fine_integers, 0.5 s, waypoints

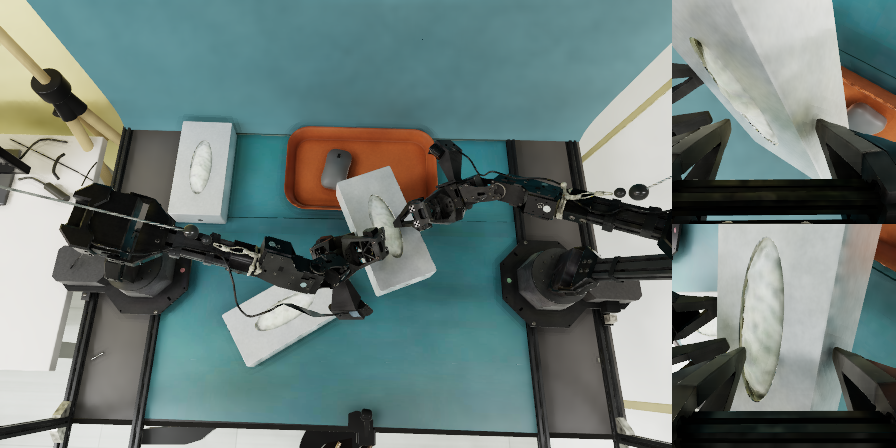R 91 -123 176, -4 67 -74, 43 -65 -62, 65. L 54 -39 172, 57 -48 -67, 1 82 -57, 65. Camera -214 18 1021, 33 1 -95, 3 -100 0
9139,-12315,17566,-23417,-5475,-1536,6460,5376,-3900,17224,-2237,24331,-7744,6460

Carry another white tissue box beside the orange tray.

11818,-17816,16776,-23979,-4405,-1513,6460,9603,-10634,18066,-841,24235,-9166,6424
